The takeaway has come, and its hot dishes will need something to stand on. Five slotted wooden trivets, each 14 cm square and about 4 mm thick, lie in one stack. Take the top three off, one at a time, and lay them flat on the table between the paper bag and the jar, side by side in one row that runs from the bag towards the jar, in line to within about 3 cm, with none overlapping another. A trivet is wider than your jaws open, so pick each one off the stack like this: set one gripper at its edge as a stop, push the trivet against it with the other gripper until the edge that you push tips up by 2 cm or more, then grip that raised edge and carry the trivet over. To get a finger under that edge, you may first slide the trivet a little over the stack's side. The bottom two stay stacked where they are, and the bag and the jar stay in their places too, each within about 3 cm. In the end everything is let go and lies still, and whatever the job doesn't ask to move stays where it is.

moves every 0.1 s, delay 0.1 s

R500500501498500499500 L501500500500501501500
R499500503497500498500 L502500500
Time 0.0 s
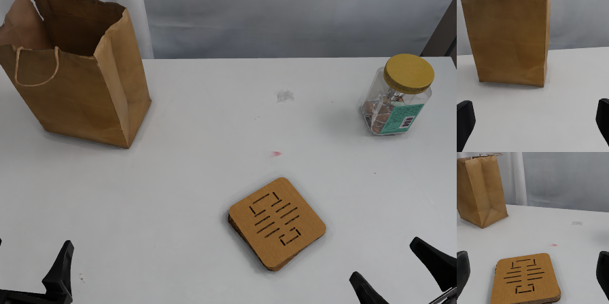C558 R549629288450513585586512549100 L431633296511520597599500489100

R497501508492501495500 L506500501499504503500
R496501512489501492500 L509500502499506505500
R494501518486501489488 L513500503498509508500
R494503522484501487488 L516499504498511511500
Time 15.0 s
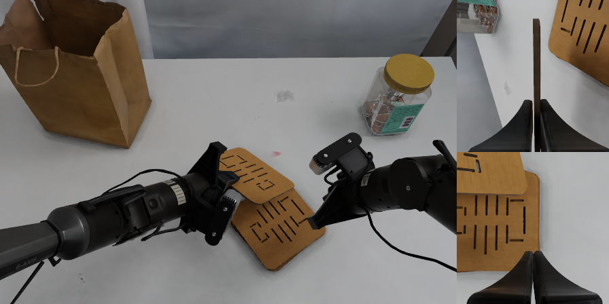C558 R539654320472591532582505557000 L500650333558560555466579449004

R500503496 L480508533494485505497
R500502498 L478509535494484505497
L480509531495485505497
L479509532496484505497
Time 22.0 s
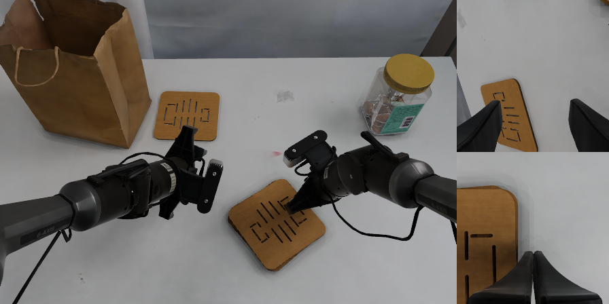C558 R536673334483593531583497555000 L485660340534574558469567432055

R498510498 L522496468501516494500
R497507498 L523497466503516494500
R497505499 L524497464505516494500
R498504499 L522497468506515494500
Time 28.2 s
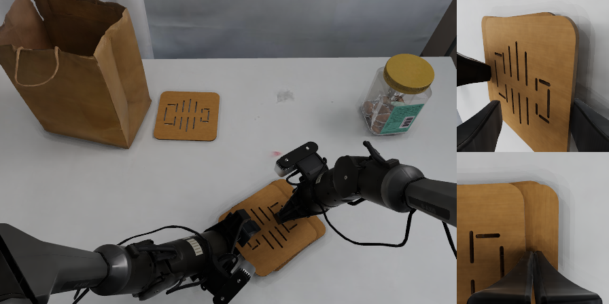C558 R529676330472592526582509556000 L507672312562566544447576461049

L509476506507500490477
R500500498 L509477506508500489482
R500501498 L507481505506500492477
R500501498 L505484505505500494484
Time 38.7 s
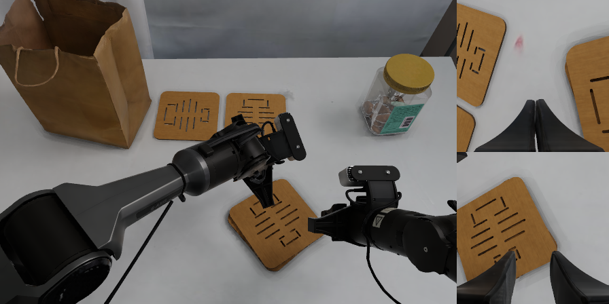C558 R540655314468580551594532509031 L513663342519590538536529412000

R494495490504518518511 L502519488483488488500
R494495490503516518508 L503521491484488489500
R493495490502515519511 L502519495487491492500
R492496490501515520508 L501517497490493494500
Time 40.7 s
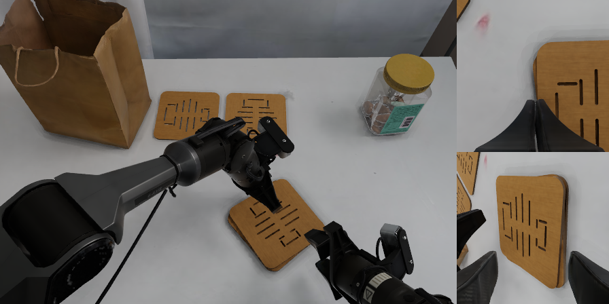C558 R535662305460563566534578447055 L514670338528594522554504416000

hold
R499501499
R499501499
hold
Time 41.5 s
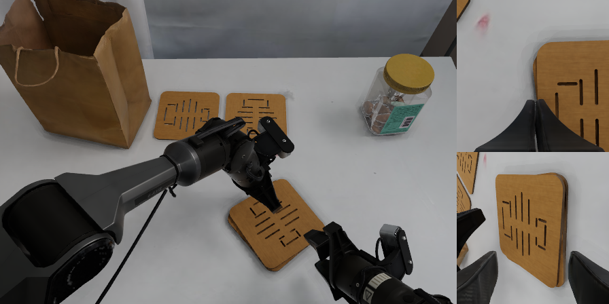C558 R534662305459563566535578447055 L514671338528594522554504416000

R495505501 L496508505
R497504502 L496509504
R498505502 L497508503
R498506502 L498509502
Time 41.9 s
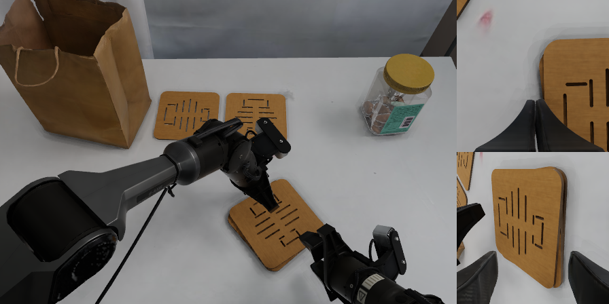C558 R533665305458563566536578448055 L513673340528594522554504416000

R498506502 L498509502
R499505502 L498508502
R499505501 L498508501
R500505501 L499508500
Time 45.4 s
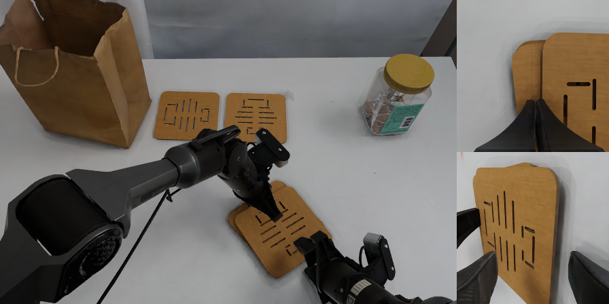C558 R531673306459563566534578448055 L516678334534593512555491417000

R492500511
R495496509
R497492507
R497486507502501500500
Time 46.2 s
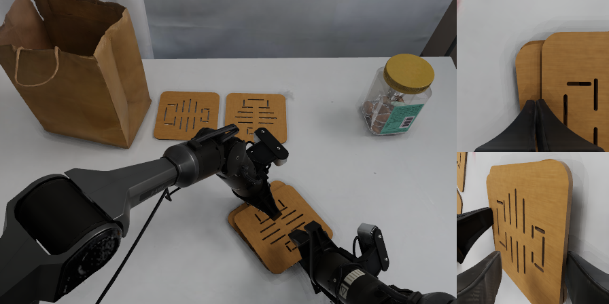C558 R529669309458561568533579449042 L515678335534593513555491417000

R496480508510500507483
R496482508509501506477 L501501499
R496485507507501504484 L501501499
R497490505504501503482
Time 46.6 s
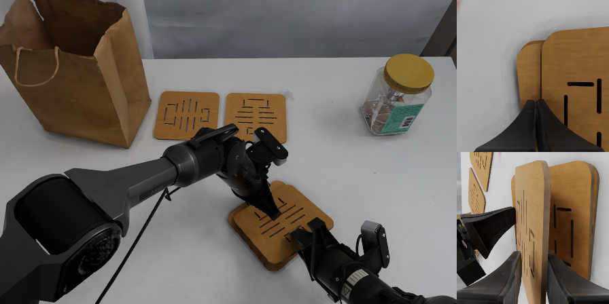C558 R528664311455552573529585456011 L515678335534593513555491417000

R499494503502501501489
R500496502501501501495
hold
hold
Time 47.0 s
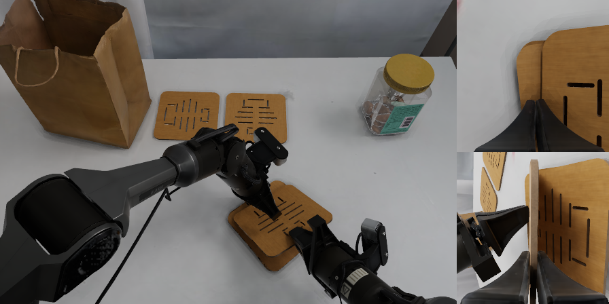C558 R527662312454549574527587459004 L515678335534593513555491417000

hold
hold
hold
R502496498 L499495502
R503490497 L497489505
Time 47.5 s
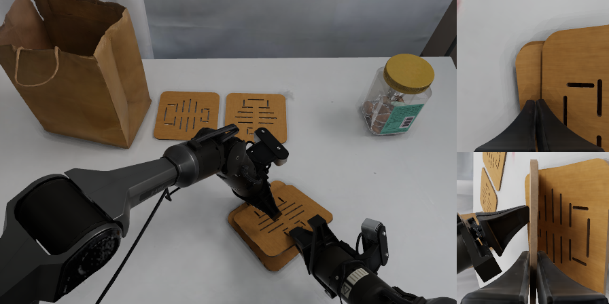C558 R527661312455549574526587458004 L516678335534593513555491417000

R504482495 L491477507
R503475495 L485466510
R501479498 L487472509
R498484502504499501497 L489483509
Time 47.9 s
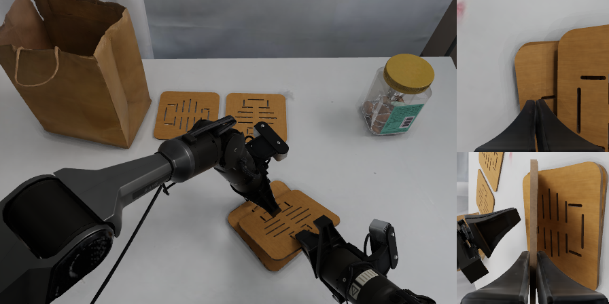C558 R530658309456554572528584454004 L514670335535593512554490417000

R496488505504499502497 L493494507
R496488506505499502497 L494497506
R495488506505499502497 L495497505
R495488506505499502497 L495497505
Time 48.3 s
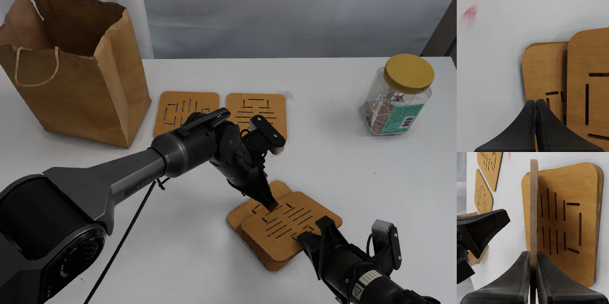C558 R530658308456554572529584454004 L513670335535593512554490417000

R496489505505499502497 L496497505
R497492504504500502497 L497497505
R498495502 L498498503
R499498501
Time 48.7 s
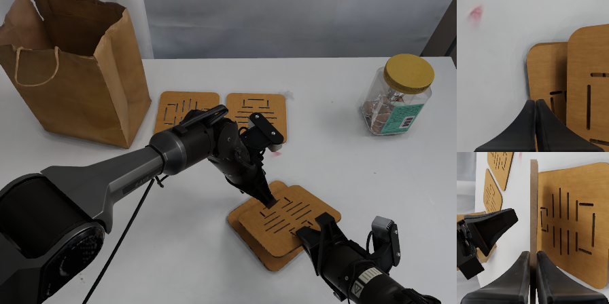C558 R529655310455550574527587458004 L513669337535593512555490417000

hold
hold
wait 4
R502499504500502499497 L494488494501501499500
R503497508500503499497 L489476487503501498500
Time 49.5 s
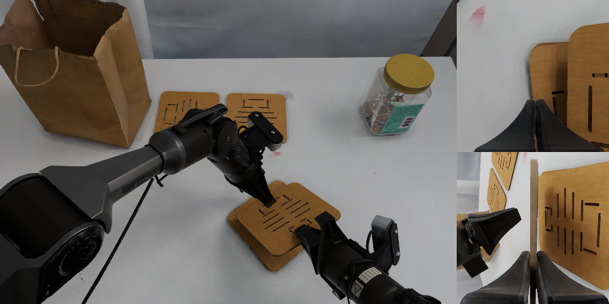C558 R529654310455549574527587459004 L512668337535593513554491416000

R503496510501503499497 L487472485503500498500
R507494520500507498497 L484478481
R512493532500512497497 L481485479
R513495532499512497497 L482491481
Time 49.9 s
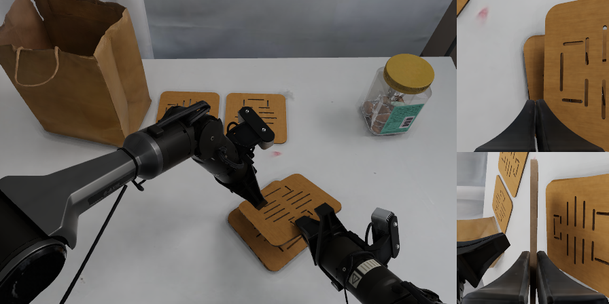C558 R529651316460548578525588459004 L507658331537592515553493416000

R515498534498513496497 L489497489
R516501536497513496497 L496500496
R517501540496514496497 L499503499
R513502527496510497497 L500503499
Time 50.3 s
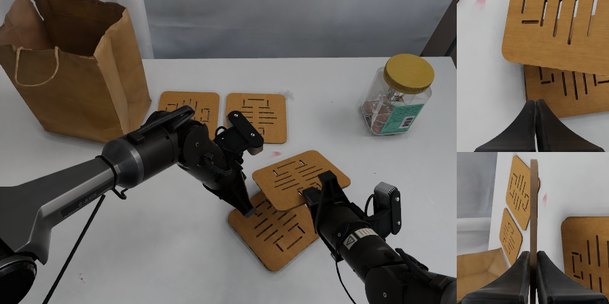C558 R534649329474549583522587455004 L504656328536592515553493416000

R512503527496509498497 L500503500
R513505531495510498497 L500503500
R515505538495511499497 L501502500
R511504526496508499497
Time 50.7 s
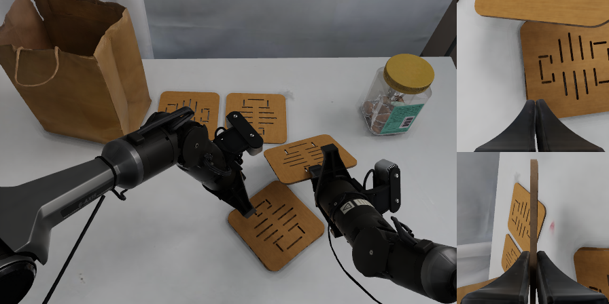C558 R538649340485552584518585450004 L504657328536592516554493416000

R511505527495507500497
R512507531495508501497
R514507538494510501497
R511506526495507501497
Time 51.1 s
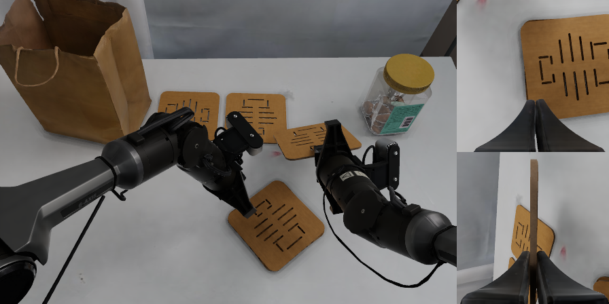C558 R541650350493555583513583446004 L504657328537592516554493416000

R511507527495506502497
R511508531495506503497
R513509538495506503497
R509507526496504502497
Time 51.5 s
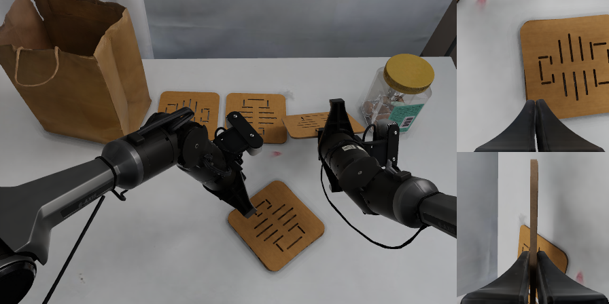C558 R545651361498558582507581442004 L504657328537592516554493416000

R509509526497504502497
R509511531498504503497
R510512534498504503497
R510514533498504503497
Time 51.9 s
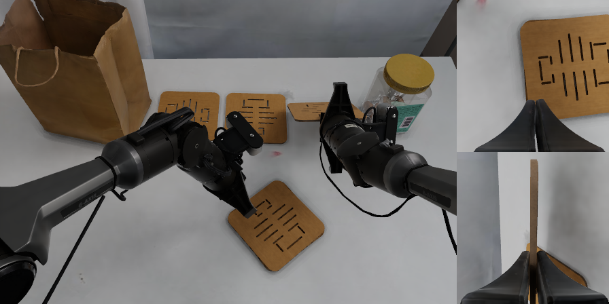C558 R548654371502559581502581441004 L504657328537592516554493416000

R509516531499503502497
R506516523
R504514515498501502497
R501508507
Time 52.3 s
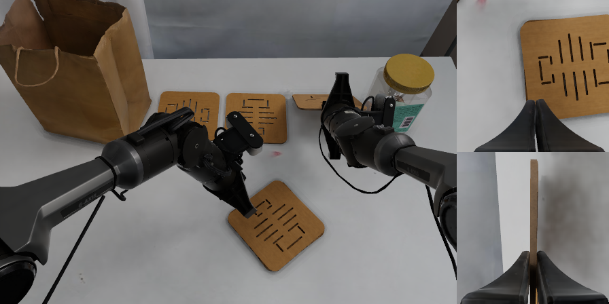C558 R551660379505560580500580440004 L504657328537592516554493416000

R500503504
R500500502500499501514
R500499502500499501508
R500504500499499501523
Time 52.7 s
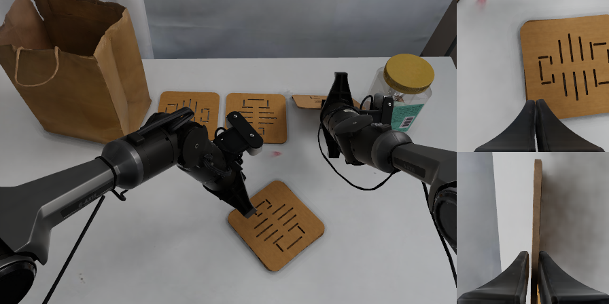C558 R551660380505560580499580440013 L504657328537592516554493416000

R500508498498499501517
R500514497497499501528
R500519495495499500519
R500524492494499500515
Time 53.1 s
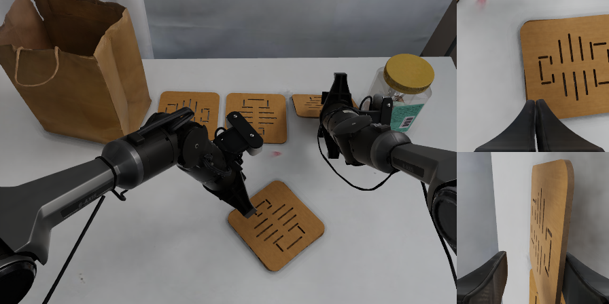C558 R551662380505561579500579439048 L504657328537592516554493416000

R500528490493499499508
R499526484492498499500
R498524479492498499500
R498516483494498500500
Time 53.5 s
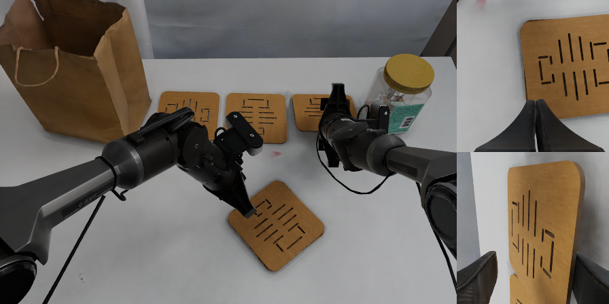C558 R552669377506566575502575434056 L504657328537592516554493416000

R497509483496498501500
R496504483497498501500
R496501485497498501500
R496496488498497501500
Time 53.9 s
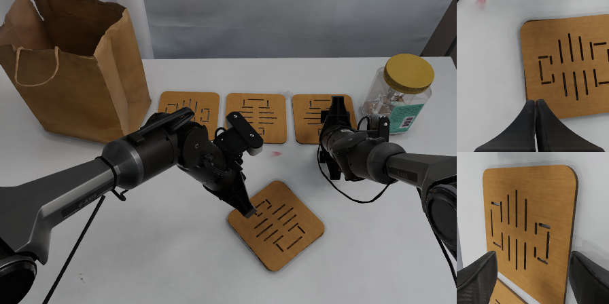C558 R552672372506568573503573431056 L504657328537592516554493416000

R497495489
R496495489
R496496488
R496496488
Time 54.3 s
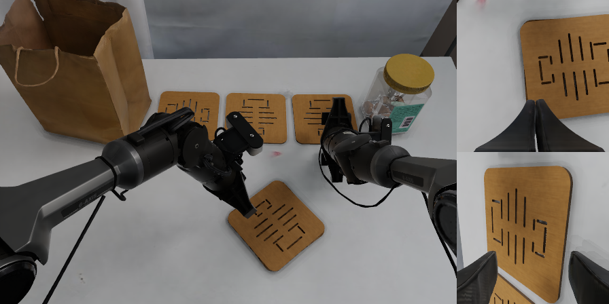C558 R552669370506568573504573431056 L504657328537592516554493416000

R496496489
R496497491
R496499494
R497501495
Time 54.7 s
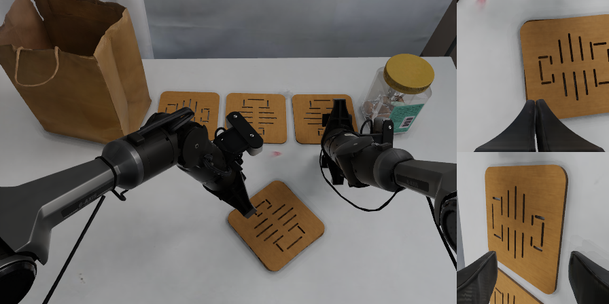C558 R551668368505569573504573431056 L504657328537592516554493416000

R497501496
R497501496
R497501496
R497501496
R498500498
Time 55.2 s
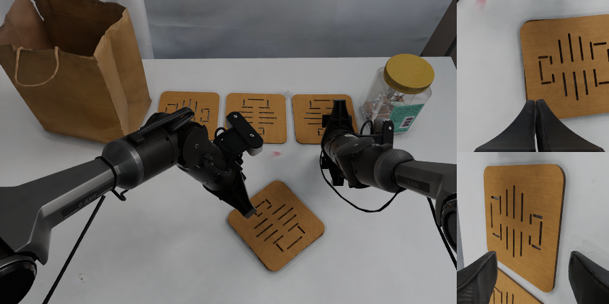C558 R551668367505569572504572431056 L504657328537592516554493416000

hold
hold
hold
hold
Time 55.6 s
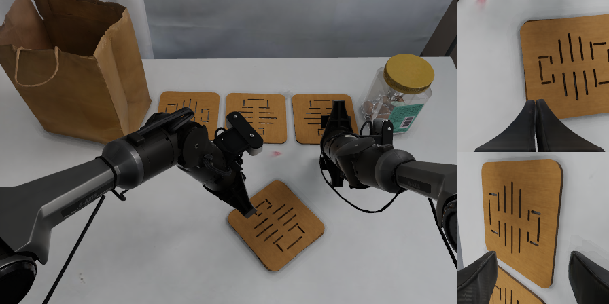C558 R551668367504569572504572431056 L504657328537592516554493416000

hold
R500493496502499500500 L500500500500500500520
R500486491 L500500500500500500520
R499475486504499501513 L500500500500500500540
R499471484505498501513 L500500500500500500534
R499477488504498501507 L500500500500500500519
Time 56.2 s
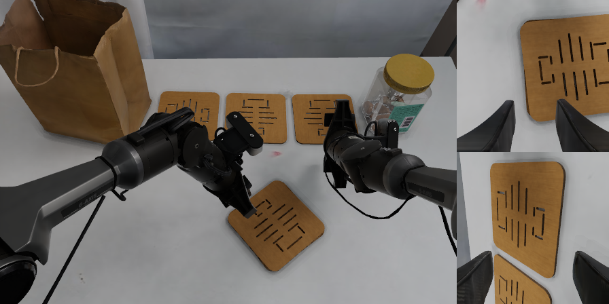C558 R551661363502567574503574433068 L504657328537592516554493416049

R500481490504499501521 L499500500500500500537
R499483490503499501521 L500500500500500500534
R498484490503499501510 L500500500500500500519
R499486492503498500500
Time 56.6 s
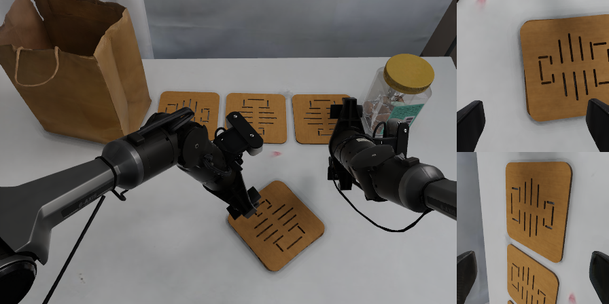C558 R550655359500564577503577436089 L504657328537592516554493416085

R499490494
R499492495502499500510 L500500500500500500514
R499492495502499500510 L500500500500500500514
R499493495501499500505 L500500500500500500506
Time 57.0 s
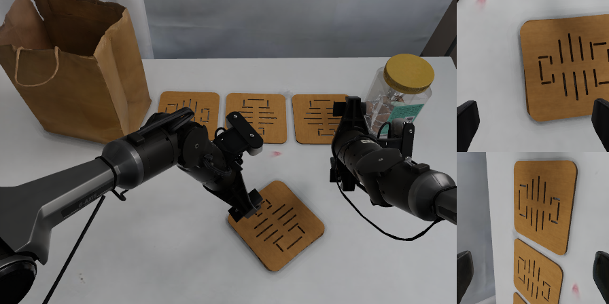C558 R550651357499562578503578438099 L504657328537592516554493416099

R499492496502499500500
R499493496
R499496497
hold
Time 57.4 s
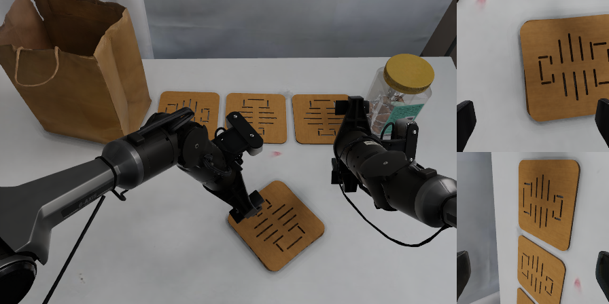C558 R550649356498561580503580439099 L504657328537592516554493416099

hold
hold
hold
hold
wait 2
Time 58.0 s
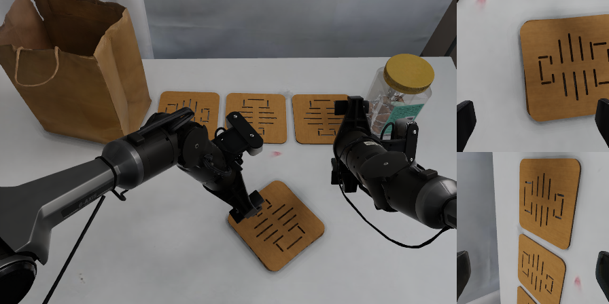C558 R550649356498561580503580439099 L504657328537592516554493416099

hold
hold
hold
hold
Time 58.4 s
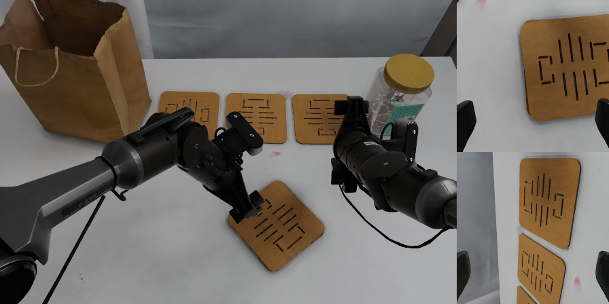C558 R550649356498561580504580439099 L504657328537592516554493416099

hold
hold
hold
hold
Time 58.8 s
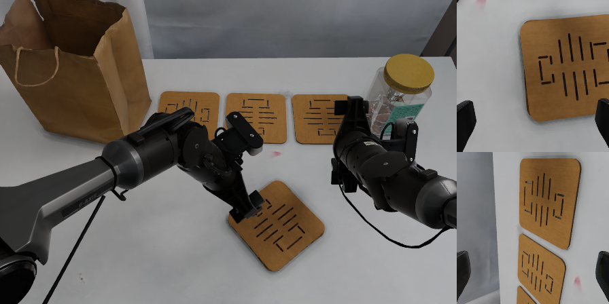C558 R550649356498561580504580440099 L504657328537592516554493416099

done
